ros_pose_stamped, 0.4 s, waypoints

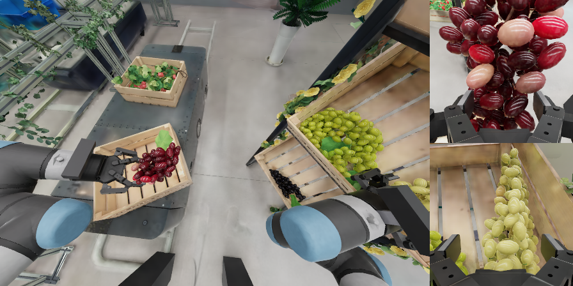R 496 -505 467, 28 -95 -13, -96 -28 -4, 85. L 513 171 355, 9 -79 -61, -98 -17 6, 63. Camera 449 -77 763, 43 4 -90, 10 -100 0
right_pose: {position: {x: 0.4961, y: -0.5055, z: 0.4669}, orientation: {x: 0.595, y: -0.461, z: 0.536, w: 0.383}}
right_gripper: {position: 0.0847}
left_pose: {position: {x: 0.5132, y: 0.1707, z: 0.3553}, orientation: {x: 0.695, y: -0.568, z: 0.318, w: 0.306}}
left_gripper: {position: 0.0627}

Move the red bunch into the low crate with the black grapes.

right_pose: {position: {x: 0.4962, y: -0.5054, z: 0.4668}, orientation: {x: 0.595, y: -0.461, z: 0.536, w: 0.383}}
right_gripper: {position: 0.0848}
left_pose: {position: {x: 0.5054, y: 0.1594, z: 0.3734}, orientation: {x: 0.656, y: -0.593, z: 0.348, w: 0.312}}
left_gripper: {position: 0.0255}
